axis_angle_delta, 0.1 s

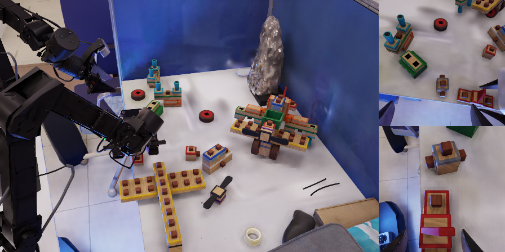R 327 -52 39, 19 68 -71, 96 -27 0, 54. L 300 77 191, 77 -11 -62, -7 -99 8, 76. Camera 161 -819 740, 31 71 -63, 92 -40 0

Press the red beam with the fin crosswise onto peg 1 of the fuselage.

right position: 0.3 0.6 -0.5; rotation: 0.39 -0.80 -0.45 0.6; gripper: 5.4
left rotation: -0.60 -0.62 0.51 0.1; gripper: 7.7
